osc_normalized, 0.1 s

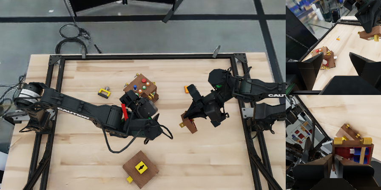R -13 -139 182, -39 81 -45, -46 -59 -66, 4. L 18 -3 198, 63 -51 -58, -75 -60 -29, 71. Camera -309 19 1022, 42 1 -91, -1 -100 -1

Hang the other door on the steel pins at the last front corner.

[0.004, 0.013, 0.003, 0.030, -0.017, 0.045, 1.00, -0.020, -0.019, 0.002, -0.040, 0.054, 0.012, -0.77]
